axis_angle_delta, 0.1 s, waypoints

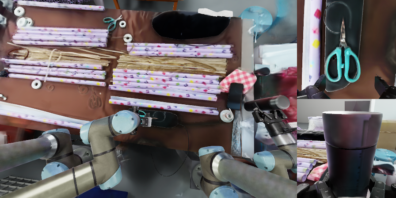R 447 -624 120, 91 20 -37, 21 -98 -1, 66. L 289 47 110, 0 1 -100, -100 -4 0, 88. Camera 309 -55 820, 15 7 -99, 11 -99 -5

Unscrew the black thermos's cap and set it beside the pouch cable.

right position: 0.0 -0.2 1.2; rotation: -0.99 -0.13 -0.09 0.6; gripper: 2.5
left position: 0.0 0.0 -0.1; rotation: -0.96 -0.28 -0.02 0.4
